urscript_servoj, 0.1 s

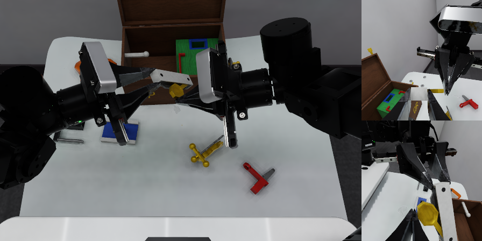R joints 30 81 45 3 -52 -42, 251 -11 243, 6 94 -34, 98 2 20, 0. L joints -24 82 26 57 43 8, 280 36 267, 35 -94 -1, -93 -35 -11, 22. Camera 5 2 691, 43 -2 -90, -5 -100 0
servoj([0.5222, 1.4173, 0.7834, 0.0549, -0.9079, -0.7284]) # right
rq_move(255) # right
servoj([-0.4275, 1.4261, 0.4521, 0.9950, 0.7488, 0.1451]) # left
rq_move(191) # left

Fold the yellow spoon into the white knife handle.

servoj([0.5228, 1.4577, 0.8342, 0.0688, -0.8748, -0.7256]) # right
servoj([-0.4309, 1.4228, 0.4521, 0.9843, 0.7708, 0.1452]) # left
rq_move(225) # left
